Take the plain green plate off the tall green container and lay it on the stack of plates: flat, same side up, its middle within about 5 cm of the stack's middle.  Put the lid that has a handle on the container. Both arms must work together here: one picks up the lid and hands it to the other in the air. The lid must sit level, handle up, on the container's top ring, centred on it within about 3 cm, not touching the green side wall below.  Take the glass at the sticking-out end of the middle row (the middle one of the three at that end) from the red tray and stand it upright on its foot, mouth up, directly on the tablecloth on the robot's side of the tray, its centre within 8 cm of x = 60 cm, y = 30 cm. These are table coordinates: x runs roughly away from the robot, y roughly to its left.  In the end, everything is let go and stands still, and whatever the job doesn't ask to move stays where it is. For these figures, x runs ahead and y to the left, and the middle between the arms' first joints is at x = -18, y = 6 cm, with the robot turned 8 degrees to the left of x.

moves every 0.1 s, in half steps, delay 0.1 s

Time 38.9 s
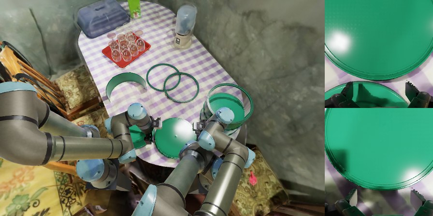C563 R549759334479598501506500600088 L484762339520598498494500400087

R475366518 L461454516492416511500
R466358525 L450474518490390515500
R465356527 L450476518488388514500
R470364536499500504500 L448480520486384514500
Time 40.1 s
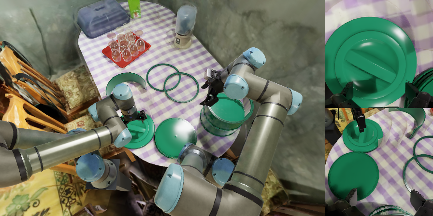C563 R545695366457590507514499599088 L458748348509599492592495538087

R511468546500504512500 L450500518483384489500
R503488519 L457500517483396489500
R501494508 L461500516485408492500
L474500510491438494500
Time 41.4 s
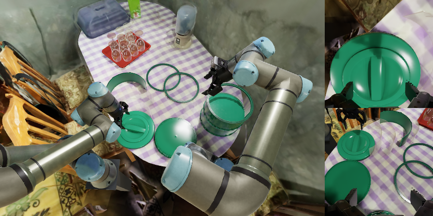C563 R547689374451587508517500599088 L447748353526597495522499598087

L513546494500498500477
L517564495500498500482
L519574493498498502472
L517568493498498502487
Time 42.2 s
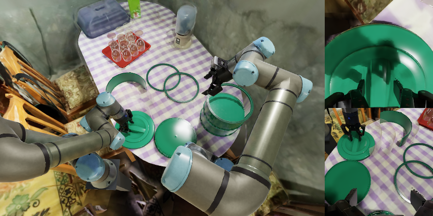C563 R547689374451587508517500599088 L452765351526597495520499598052

L502508500
hold
L500500500500500500460
L500498498500500500460
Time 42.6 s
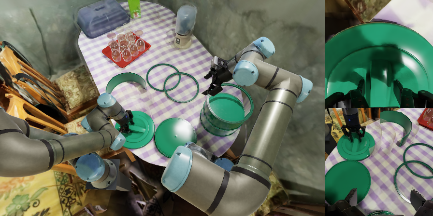C563 R547689374451587508517500599088 L452767351526597495520499598051

L500498498500500500460
L500500498500500500464
L500502500500500500465
L500500500500500500465
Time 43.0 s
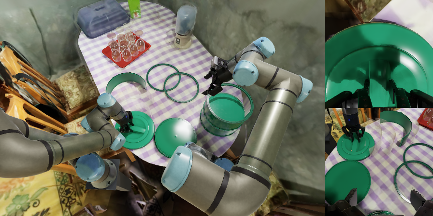C563 R547689374451587508517500599088 L452767351526597495520499598035

hold
hold
L498488500
L498476500
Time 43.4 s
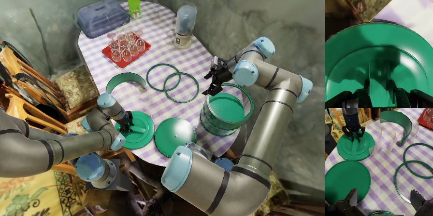C563 R547689374451587508517500599088 L452767351526597495520500598035

L498442498
L498418498
L499390494
L499382492
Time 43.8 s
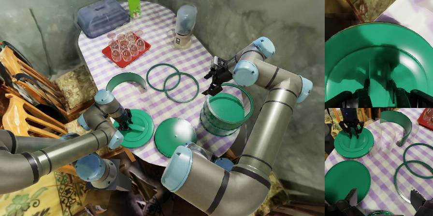C563 R547689374451587508517500599088 L451756350525597495520500598035

L507380493
L513382496
L551406510
L581424525
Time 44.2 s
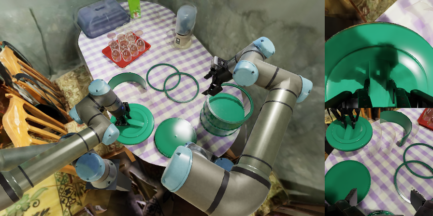C563 R547689374451587508517500599088 L453735350526597495520500598035

L615448539
L623452542
L631456543500498500490
L629456545
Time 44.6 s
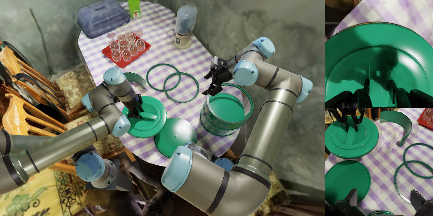C563 R547689374451587508517500599088 L472725356525597495520500598035

L629456545
L629456545
L631456543500498500490
L629458545
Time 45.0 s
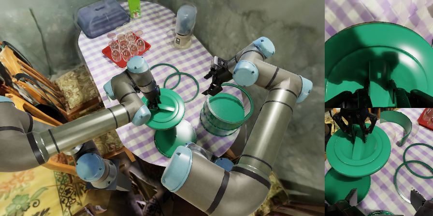C563 R547689374451587508517500599088 L496717364525597495519500598035

L629458545
L627458545
L615462539500498500490
L602466535
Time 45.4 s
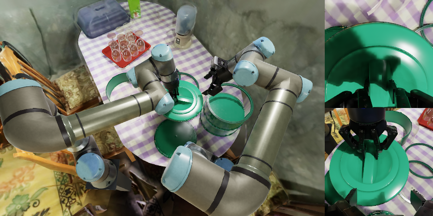C563 R547689374451587508517500599088 L519710372525597496518500598035

L571476524
L548484516
L519494505
L510496502
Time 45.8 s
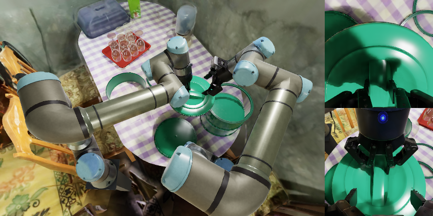C563 R547689374451587508517500599088 L531706376525597496517500598035

hold
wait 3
R496508499500500500494
R492516501500500500494
R480538501500500502476
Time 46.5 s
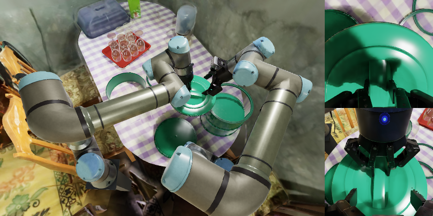C563 R547690374451587508517500599085 L532705376525597496517500598035

R471552501500500500482
R467560503500500500472
R469554503500500500485
R477542502500500500489
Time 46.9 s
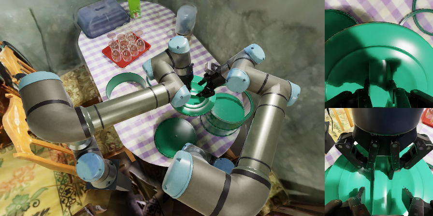C563 R542699374451587508517500599059 L532705376525597496517500598035

R482534501
R489520502
R492514501
R496506501
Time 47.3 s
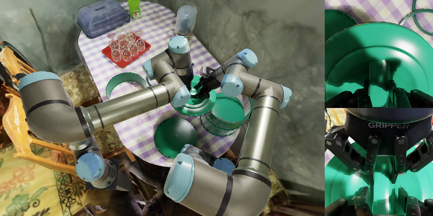C563 R539704375451587508517500599053 L532705376525597496517500598035

R498504500
R500502500500500502460
R500500498500500502460
R500500498500500500460
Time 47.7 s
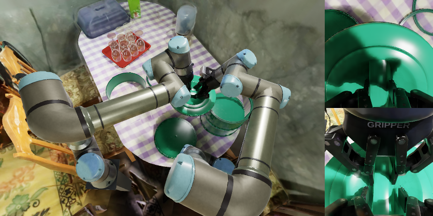C563 R539705375451587508517500599045 L532705376525597496517500598035

R500500500500500500463
R500502500500500500466
R500500500500500500466
R500500500500500500466
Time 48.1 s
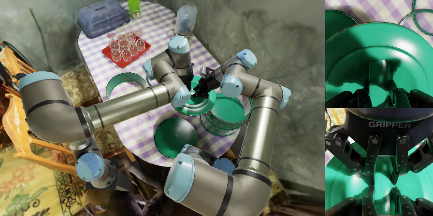C563 R539705375451587508517500599034 L532705376525597496517500598035

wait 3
L500498500500500500516
L500498500500500500516
L500498500500500500516
L500500500500500500510
